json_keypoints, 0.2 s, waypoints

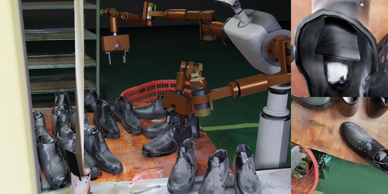R 575 -448 312, -3 17 -99, 98 21 1, 84. L 401 86 121, 16 7 -98, 38 -92 0, 84. Camera 955 1687 847, -24 -91 -33, -97 25 0
{"right": {"points": [578.4, -468.6, 430.2, 523.9, -459.4, 311.6, 625.5, -437.1, 312.3]}, "left": {"points": [381.4, 77.9, 238.9, 420.5, 38.1, 120.6, 380.6, 134.1, 120.8]}}

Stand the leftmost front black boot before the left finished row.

{"right": {"points": [578.4, -468.6, 430.1, 523.9, -459.4, 311.6, 625.5, -437.2, 312.2]}, "left": {"points": [381.3, 77.4, 225.2, 420.2, 38.1, 106.7, 380.5, 134.2, 107.3]}}
